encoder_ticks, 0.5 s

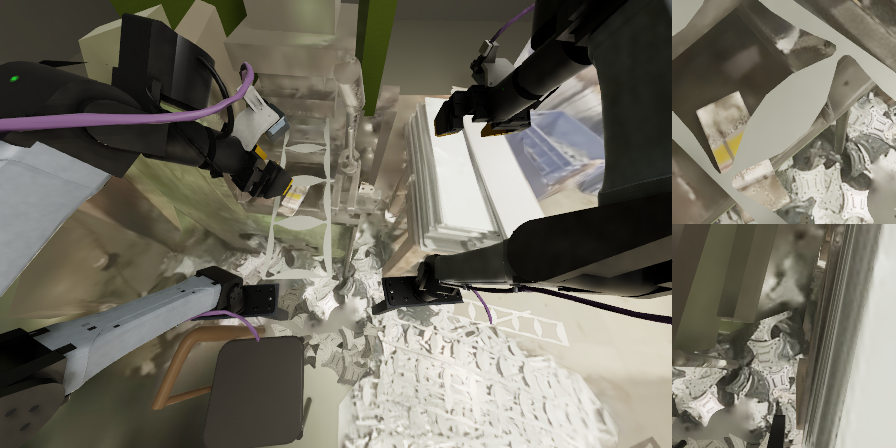R joints -13 77 97 -84 -7 -12, 272 -294 984, 44 2 -90, 1 -100 -2, 93. L joints -26 56 69 -63 14 21, 205 108 956, 46 -48 -74, -77 -64 -6, 75. Camera -84 9 1236, 49 -5 -87, -6 -100 3
1896,2930,3151,1090,1970,1913,93,1755,2681,2831,1329,2203,2283,75

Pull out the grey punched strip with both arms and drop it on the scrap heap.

1896,2930,3151,1090,1970,1913,93,1524,2801,2921,1110,2159,2485,75
